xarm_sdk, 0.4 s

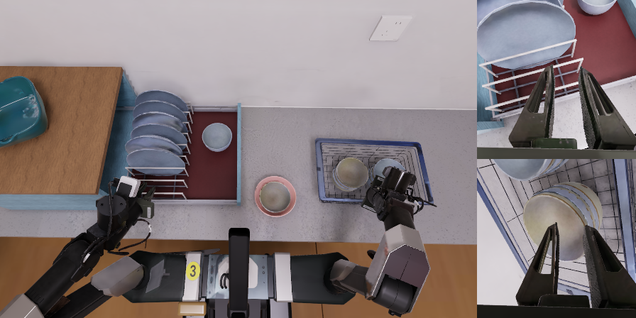R 263 -430 164, 48 -21 -85, -77 36 -52, 19. L 222 253 271, 80 -24 -55, -29 -96 0, 19. Camera 5 -1 1025, 38 0 -92, 1 -100 1
right.set_servo_cartesian([263.4, -430.3, 163.5, -148.3, 0.4, -114.5])
right.set_gripper_position(186)
left.set_servo_cartesian([222.2, 252.8, 271.2, -179.6, -56.5, -17.1])
left.set_gripper_position(187)

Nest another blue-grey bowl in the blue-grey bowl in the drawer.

right.set_servo_cartesian([284.4, -497.5, 127.4, -150.1, 0.2, -126.6])
right.set_gripper_position(188)
left.set_servo_cartesian([222.2, 252.9, 271.1, -179.7, -56.5, -17.0])
left.set_gripper_position(195)
